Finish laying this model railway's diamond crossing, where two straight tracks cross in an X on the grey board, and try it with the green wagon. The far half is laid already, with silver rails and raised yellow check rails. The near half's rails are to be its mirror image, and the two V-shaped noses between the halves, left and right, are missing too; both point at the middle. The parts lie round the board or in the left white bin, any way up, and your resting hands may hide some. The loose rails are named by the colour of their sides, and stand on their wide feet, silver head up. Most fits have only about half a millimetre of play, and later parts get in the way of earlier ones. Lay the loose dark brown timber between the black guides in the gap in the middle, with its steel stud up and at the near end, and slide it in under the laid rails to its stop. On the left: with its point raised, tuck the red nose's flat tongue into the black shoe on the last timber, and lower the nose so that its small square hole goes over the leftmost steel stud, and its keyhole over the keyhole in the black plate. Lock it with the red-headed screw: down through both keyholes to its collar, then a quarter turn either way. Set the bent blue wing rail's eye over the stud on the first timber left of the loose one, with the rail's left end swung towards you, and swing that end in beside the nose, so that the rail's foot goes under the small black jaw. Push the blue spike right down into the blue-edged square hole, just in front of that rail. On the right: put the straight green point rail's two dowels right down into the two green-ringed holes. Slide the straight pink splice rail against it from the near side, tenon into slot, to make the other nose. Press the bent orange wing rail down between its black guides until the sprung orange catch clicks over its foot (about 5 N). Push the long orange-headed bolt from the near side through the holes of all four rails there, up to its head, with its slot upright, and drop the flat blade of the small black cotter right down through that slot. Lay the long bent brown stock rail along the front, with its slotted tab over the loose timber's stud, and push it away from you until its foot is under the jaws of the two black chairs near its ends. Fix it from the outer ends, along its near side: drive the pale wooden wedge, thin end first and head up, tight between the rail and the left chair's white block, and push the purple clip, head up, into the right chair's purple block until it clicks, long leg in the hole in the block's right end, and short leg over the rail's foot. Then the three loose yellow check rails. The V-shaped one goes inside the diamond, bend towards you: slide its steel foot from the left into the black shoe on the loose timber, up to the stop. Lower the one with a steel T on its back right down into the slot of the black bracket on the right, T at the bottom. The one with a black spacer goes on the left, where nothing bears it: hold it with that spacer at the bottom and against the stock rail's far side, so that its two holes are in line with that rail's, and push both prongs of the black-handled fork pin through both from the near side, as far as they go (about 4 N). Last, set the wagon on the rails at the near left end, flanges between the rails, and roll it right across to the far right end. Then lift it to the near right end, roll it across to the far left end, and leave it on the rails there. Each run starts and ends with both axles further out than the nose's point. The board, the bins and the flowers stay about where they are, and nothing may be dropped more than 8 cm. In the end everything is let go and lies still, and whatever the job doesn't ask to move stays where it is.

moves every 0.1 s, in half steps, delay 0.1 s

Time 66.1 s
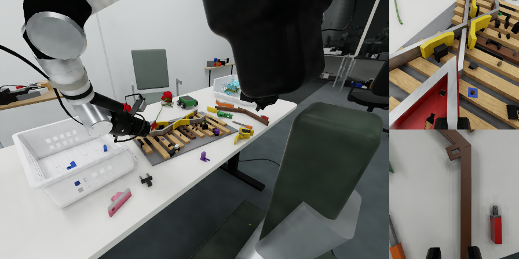C529 R585595470482591537588499547026e621481474 L448592410538559571590493457009e437496340

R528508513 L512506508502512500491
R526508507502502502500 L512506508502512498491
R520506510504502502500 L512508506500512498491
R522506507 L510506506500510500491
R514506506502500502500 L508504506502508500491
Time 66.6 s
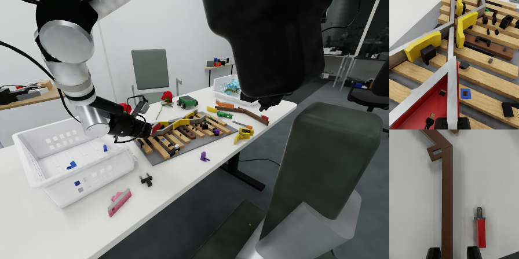C529 R591596473480590540589499546026e623481472 L450594411546558567585493448009e438499345

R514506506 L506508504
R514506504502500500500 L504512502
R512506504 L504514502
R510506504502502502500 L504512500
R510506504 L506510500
